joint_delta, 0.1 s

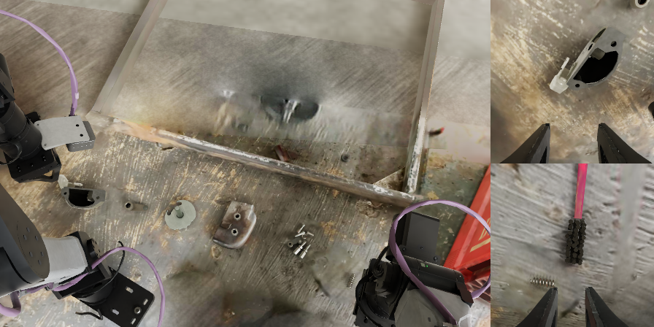R joints 13 78 38 -47 1 93, 202 -186 60, 6 0 -100, -98 -17 -6, 19. L joints 54 75 53 -68 0 87, 116 391 127, -2 -1 -100, -54 -84 2, 32. Camera 23 -50 796, 36 21 -91, 49 -87 0

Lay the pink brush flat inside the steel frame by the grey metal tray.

R452484487512493498499 L500500500500500500501
